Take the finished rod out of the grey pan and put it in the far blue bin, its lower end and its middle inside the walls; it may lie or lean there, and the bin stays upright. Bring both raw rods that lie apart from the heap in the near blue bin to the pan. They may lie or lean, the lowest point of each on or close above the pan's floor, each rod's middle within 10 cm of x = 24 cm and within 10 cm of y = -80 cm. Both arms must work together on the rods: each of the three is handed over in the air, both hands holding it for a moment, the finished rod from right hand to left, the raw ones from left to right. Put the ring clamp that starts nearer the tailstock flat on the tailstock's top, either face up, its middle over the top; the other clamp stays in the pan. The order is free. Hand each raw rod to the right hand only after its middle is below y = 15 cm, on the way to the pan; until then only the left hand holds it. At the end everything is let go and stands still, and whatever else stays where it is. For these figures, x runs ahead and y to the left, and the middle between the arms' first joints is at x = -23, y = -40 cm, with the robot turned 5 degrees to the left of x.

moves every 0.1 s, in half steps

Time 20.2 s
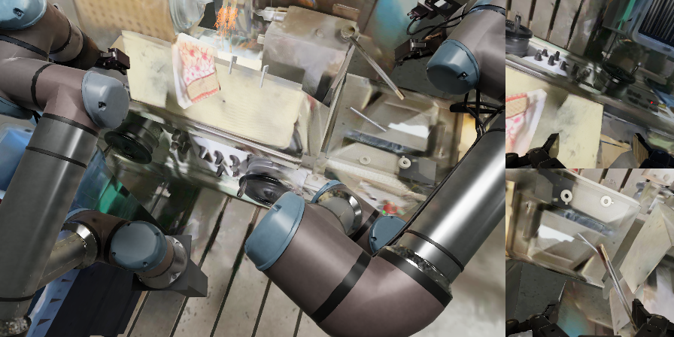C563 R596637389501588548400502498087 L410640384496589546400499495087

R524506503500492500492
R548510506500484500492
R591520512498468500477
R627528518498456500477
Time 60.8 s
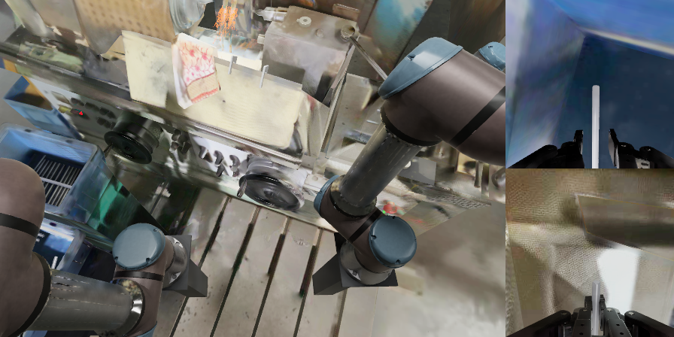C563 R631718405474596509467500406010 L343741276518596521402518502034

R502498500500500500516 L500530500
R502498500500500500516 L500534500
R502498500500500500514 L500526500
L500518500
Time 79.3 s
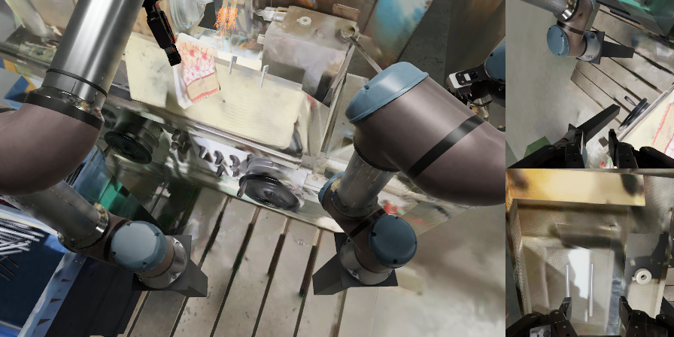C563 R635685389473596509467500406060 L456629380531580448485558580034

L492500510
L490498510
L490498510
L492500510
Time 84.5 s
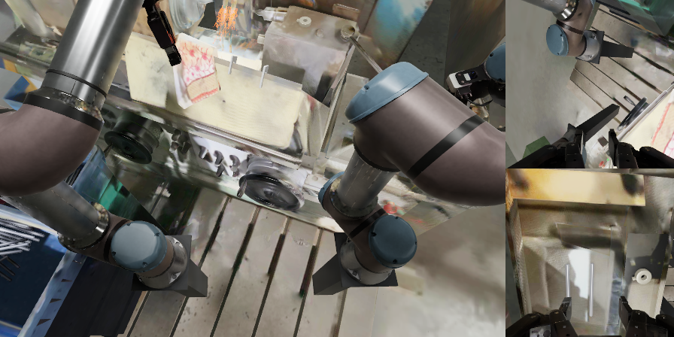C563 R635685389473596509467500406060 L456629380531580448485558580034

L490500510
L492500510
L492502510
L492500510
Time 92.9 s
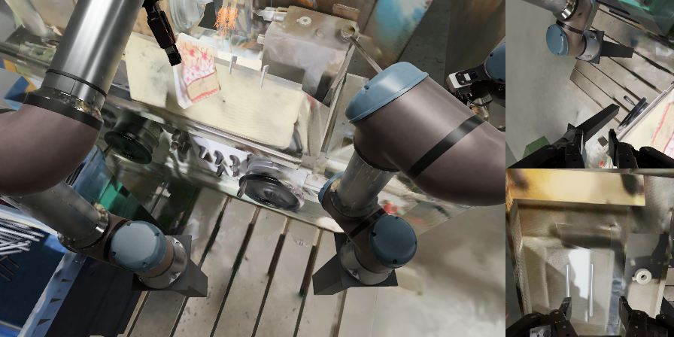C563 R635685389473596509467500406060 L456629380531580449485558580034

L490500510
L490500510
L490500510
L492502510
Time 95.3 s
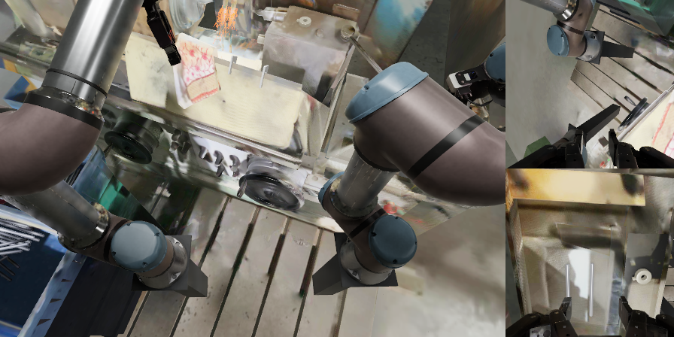C563 R635685389473596509467500406060 L456629380531580448485558580034

L492500510
L490500510
L490500510
L490500510
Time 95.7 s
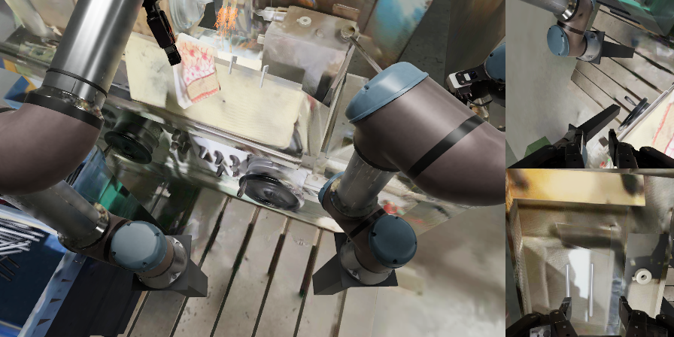C563 R635685389473596509467500406060 L456629380531580448486558580034

L492502510
L492500510
L490500510
L490500510
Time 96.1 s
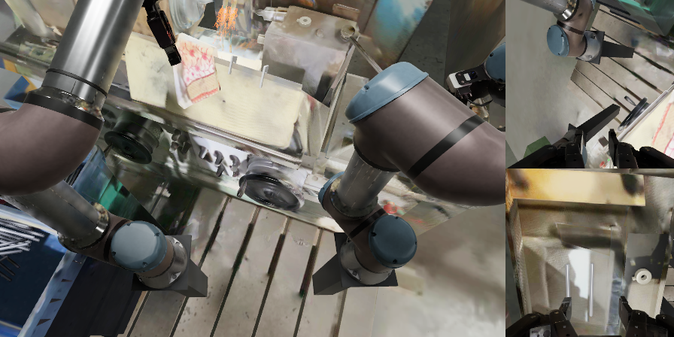C563 R635685389473596509467500406060 L456629380531580448486558580034

L490500510
L492502510
L492500510
L490500510
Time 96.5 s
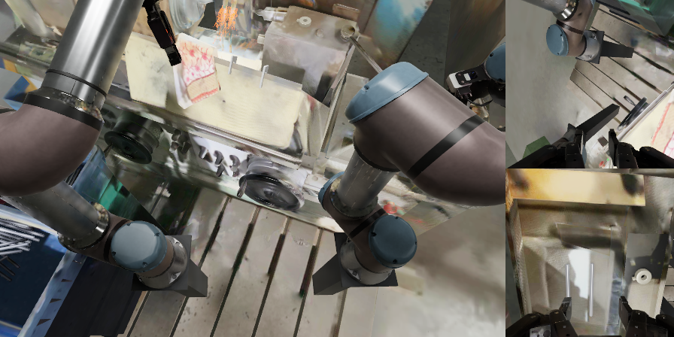C563 R635685389473596509467500406060 L456629380531580448485558580034

L490500510
L490502510
L492502510
L492500510
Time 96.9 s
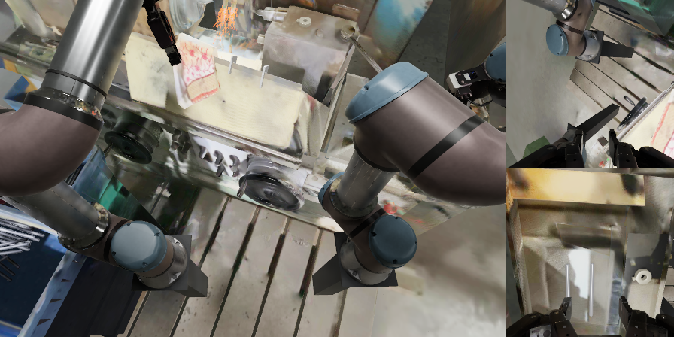C563 R635685389473596509467500406060 L456629380531580449485558580034

L490500510
L490500510
L490500510
L492502510
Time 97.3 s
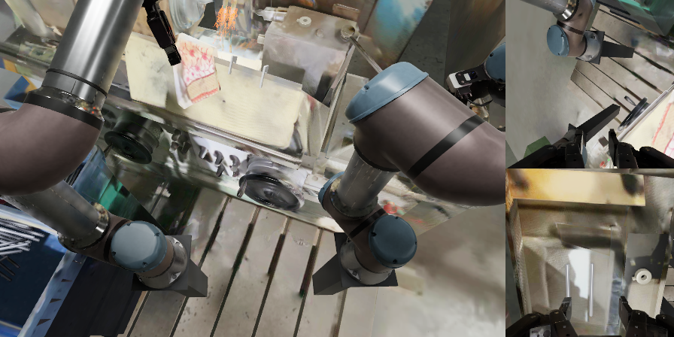C563 R635685389473596509467500406060 L456629380531580448485558580034

L492500510
L490500510
L490500510
L490502510
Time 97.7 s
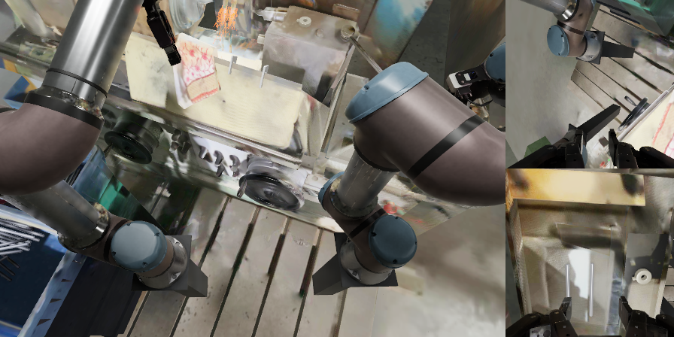C563 R635685389473596509467500406060 L456629380531580448486558580034

L492502510
L492500510
L490500510
L490500510
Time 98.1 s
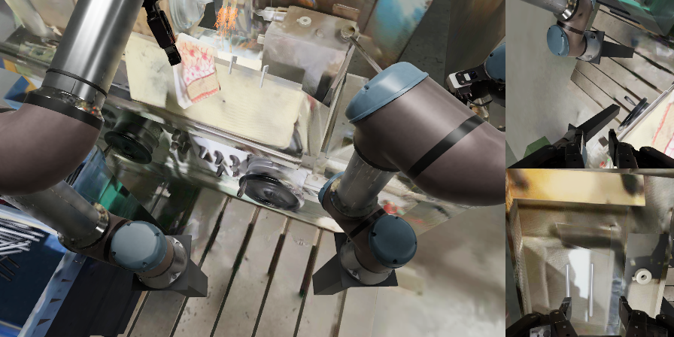C563 R635685389473596509467500406060 L456629380531580448486558580034

L490500510
L492502510
L492500510
L490500510
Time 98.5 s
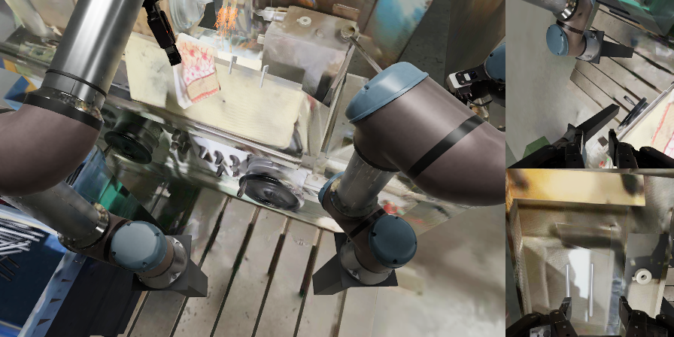C563 R635685389473596509467500406060 L456629380531580448485558580034

L490500510
L490502510
L492502510
L492502510
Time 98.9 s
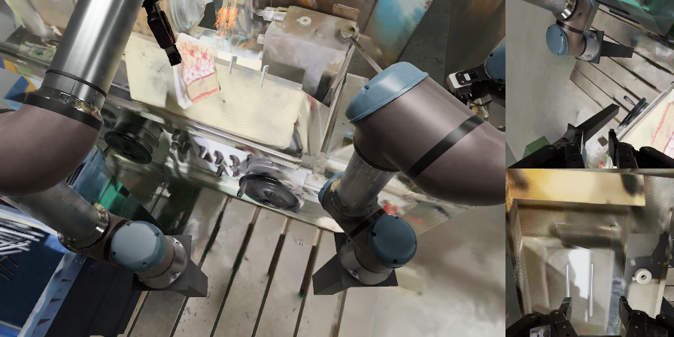C563 R635685389473596509467500406060 L456629380531580449485558580034

L490500510
L490500510
L490500510
L492502510
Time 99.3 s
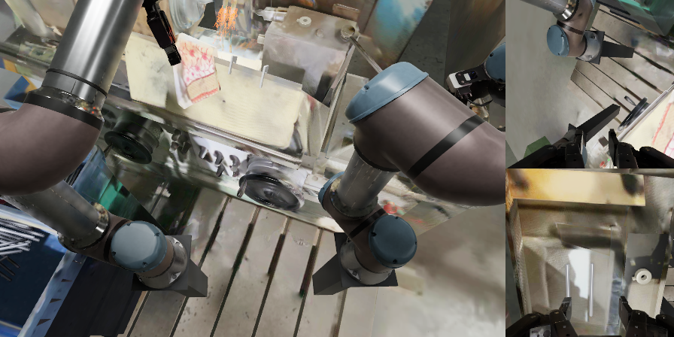C563 R635685389473596509467500406060 L456629380531580448485558580034

L492500510
L490500510
L490500510
L490502510
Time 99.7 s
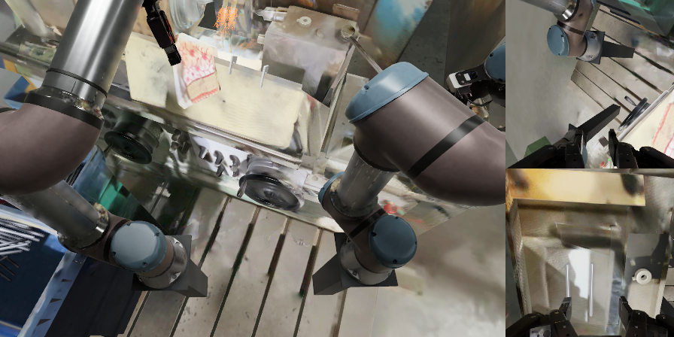C563 R635685389473596509467500406060 L456629380531580448486558580034

L492502510
L492502510
L490500510
L490500510
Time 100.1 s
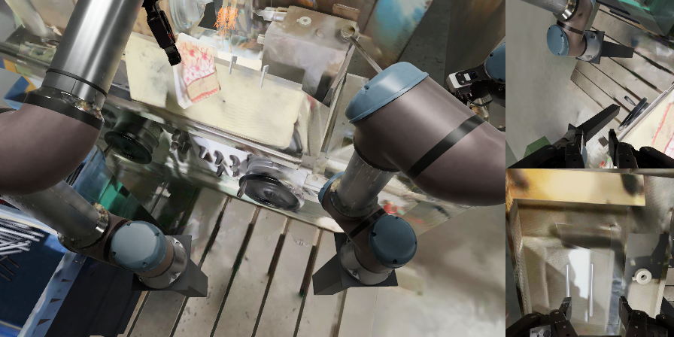C563 R635685389473596509467500406060 L456629380531580448486558580034

L490500510
L492502510
L492500510
L490500510
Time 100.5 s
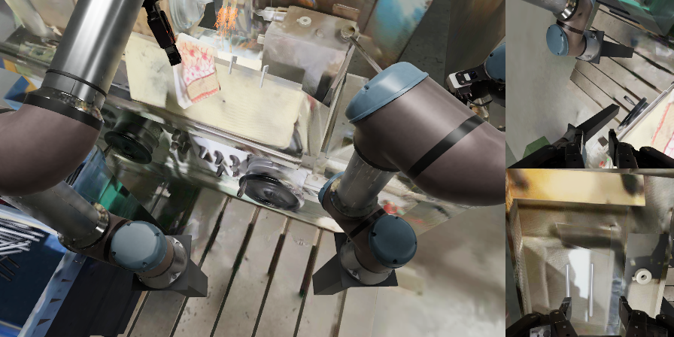C563 R635685389473596509467500406060 L456629380531580448485558580034

L490500510
L490502510
L492502510
L492502510
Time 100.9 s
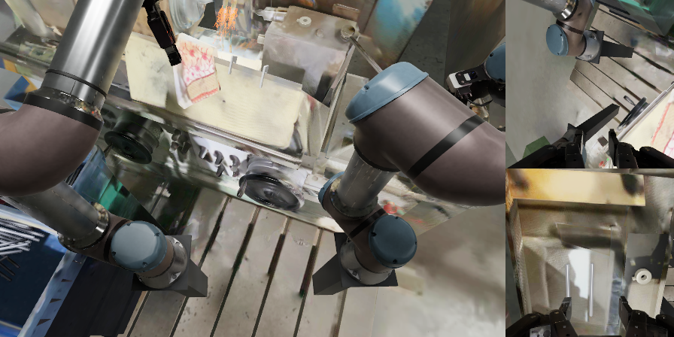C563 R635685389473596509467500406060 L456629380531580449485558580034

L490500510
L490500510
L490500510
L492502510
